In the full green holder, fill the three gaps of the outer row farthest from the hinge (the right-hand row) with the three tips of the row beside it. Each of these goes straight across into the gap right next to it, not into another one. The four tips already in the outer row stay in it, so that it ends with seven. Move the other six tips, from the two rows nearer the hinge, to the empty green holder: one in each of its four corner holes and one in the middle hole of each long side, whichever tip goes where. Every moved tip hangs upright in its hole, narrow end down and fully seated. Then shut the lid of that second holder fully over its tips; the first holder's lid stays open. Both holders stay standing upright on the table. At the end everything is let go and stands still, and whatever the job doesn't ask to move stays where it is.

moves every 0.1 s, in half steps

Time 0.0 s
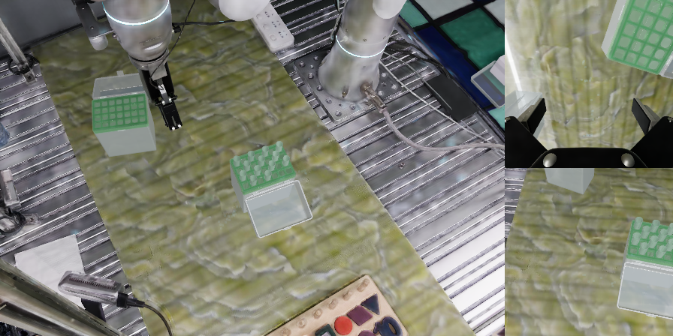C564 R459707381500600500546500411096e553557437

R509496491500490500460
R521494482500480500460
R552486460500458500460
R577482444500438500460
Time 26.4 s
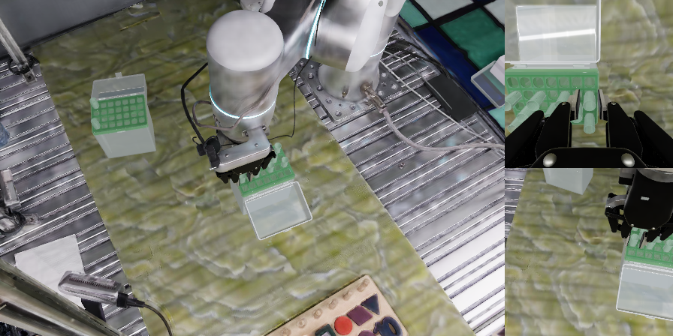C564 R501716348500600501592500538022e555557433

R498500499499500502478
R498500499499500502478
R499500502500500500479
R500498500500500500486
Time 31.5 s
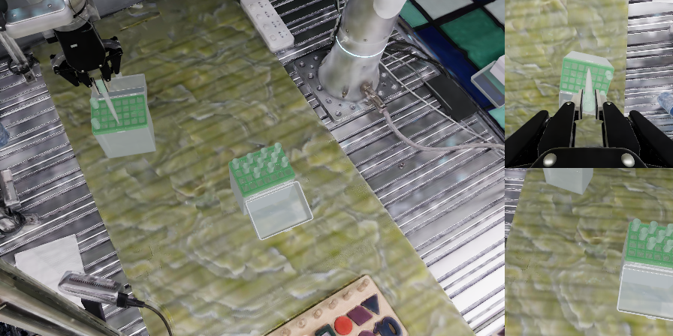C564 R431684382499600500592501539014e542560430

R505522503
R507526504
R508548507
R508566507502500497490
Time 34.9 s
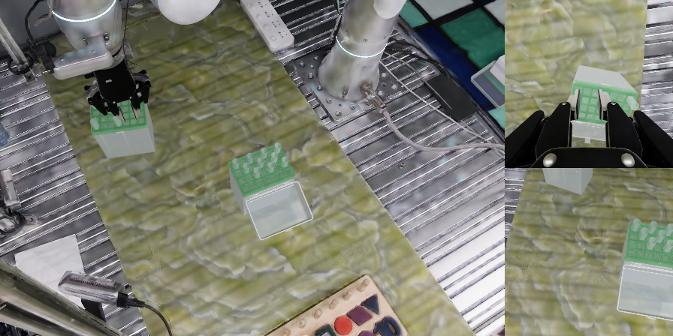C564 R440703378499600499593502537022e542560430

R646502444502494497500
R643502445500494500500
R640500446502494501500
R642500447502492501500
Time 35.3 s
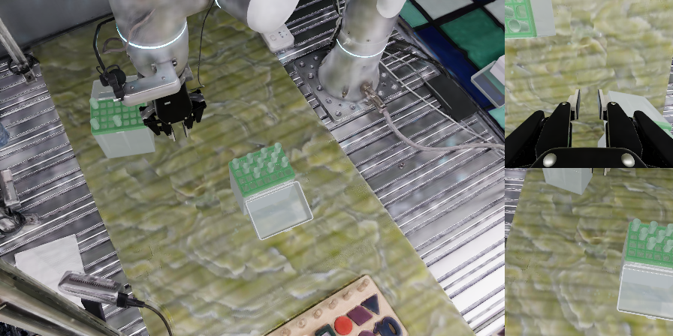C564 R471703366499600500593501537022e555557437

R640500443500492500500
R642502447500494500500
R642502447502494501500
R627512454502492501500
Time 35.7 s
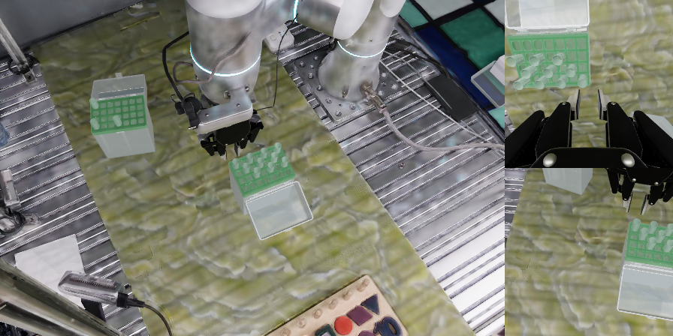C564 R497704355499600500593501537022e563556442

R608520462501492498500
R565528479
R526530487499496502500
R506522497
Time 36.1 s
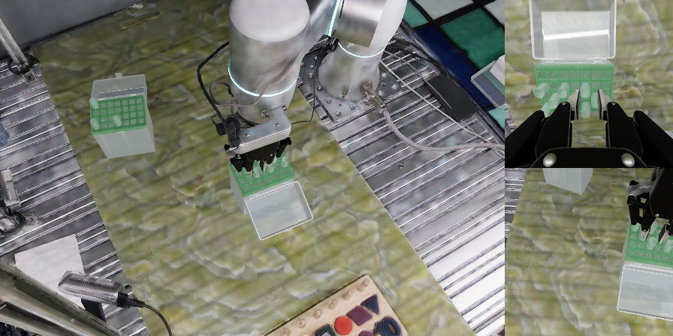C564 R507708350499600499592501539022e563556442

R508514507
R503504502
hold
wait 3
R502508501
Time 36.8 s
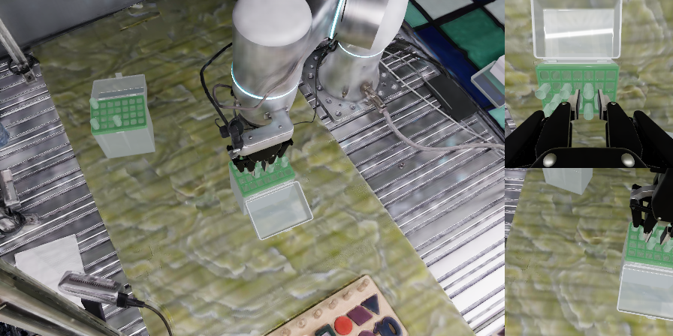C564 R508709351499600500592501540022e563556441

R503516504501500498500
R503524506
R501528503
R499526502
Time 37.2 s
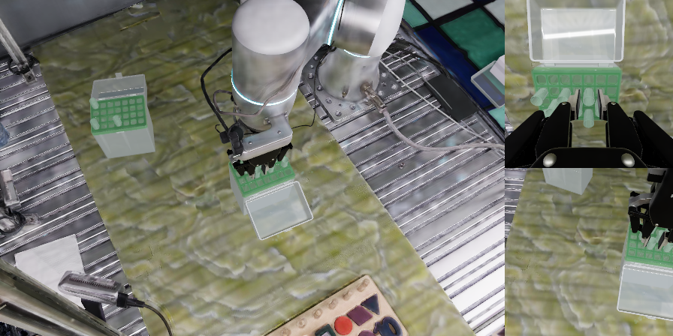C564 R508713351499600500592501540022e561556439

R499522502
R497512501
R499506502
hold
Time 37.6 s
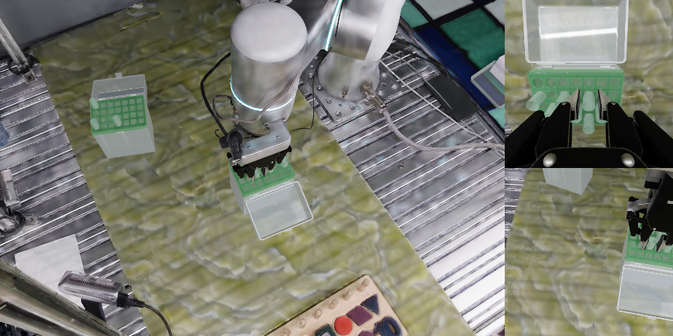C564 R508716351500600500592500540022e559556437

hold
hold
R498500499500500500478
R498500499500500500478
R500500500500500500480
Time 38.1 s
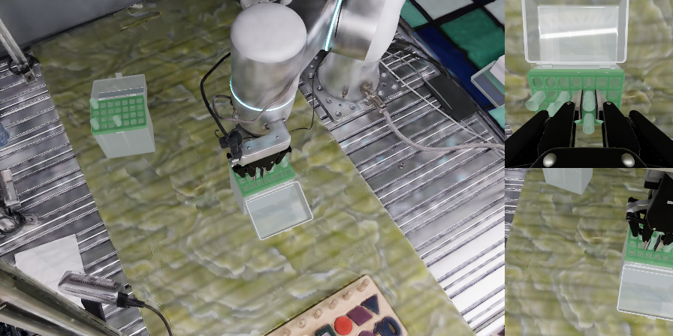C564 R508716351500600500592500540014e559556437

R500498500500500500486
R500498500499500502486
R500498500500500500486
hold
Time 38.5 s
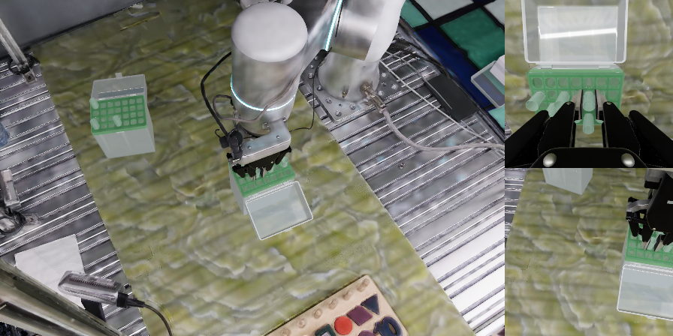C564 R508715351499600500592501540014e560556437

hold
hold
hold
R499488497499500502490
R496472491
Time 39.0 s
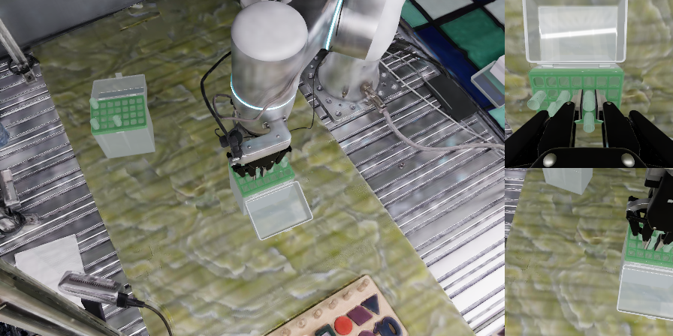C564 R508714351499600500592501540014e560556438

R497448489496500503490
R496430486
R495420488
R492420489
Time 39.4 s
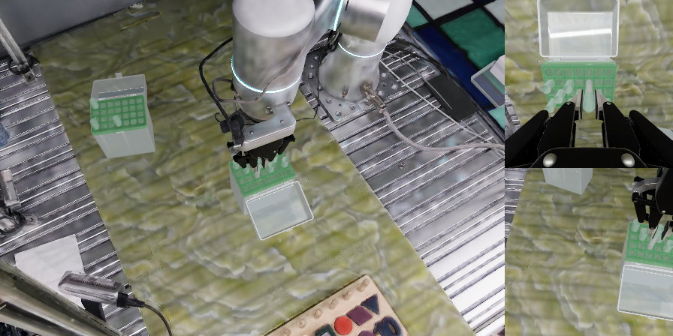C564 R508703350499600500592501540014e566556445

R492420489
R492420489
R491410488
R491398488
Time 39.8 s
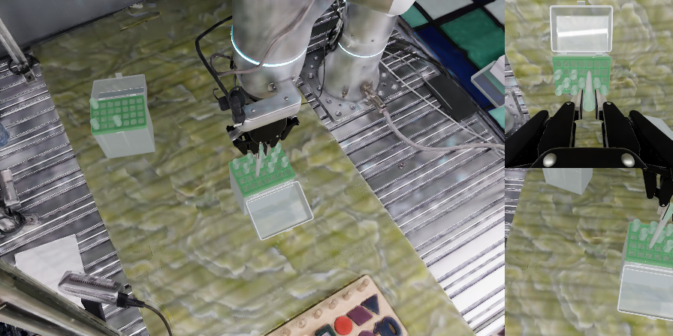C564 R509688351499600501592500540014e571556450

R484392496
R477392503
R435432535498502499490
R395472556
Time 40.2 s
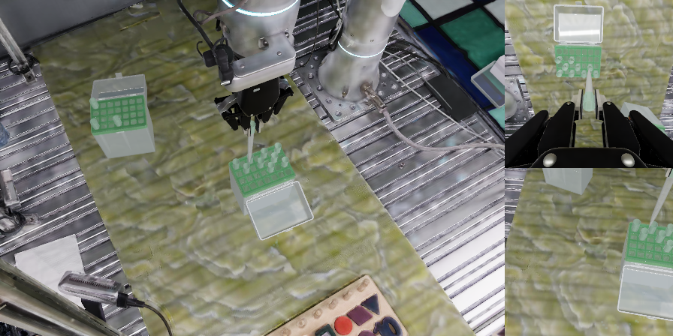C564 R501672354499600499590501543014e574557454

R373500576501508498490
R370508576503506499490
R370506572
R370506569500506500490
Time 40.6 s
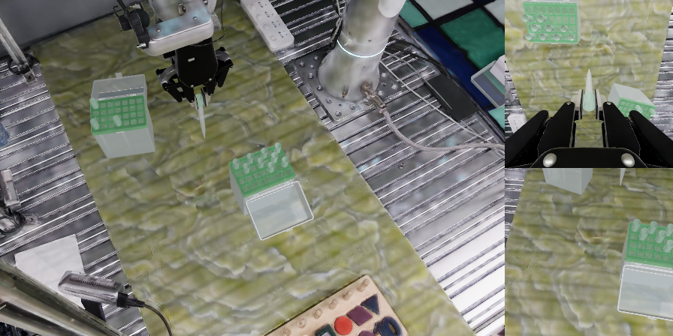C564 R478673368500600501591500542014e569556449

R367504570499506502490
R365504569499506502490
R367504570499506502490
R364504571
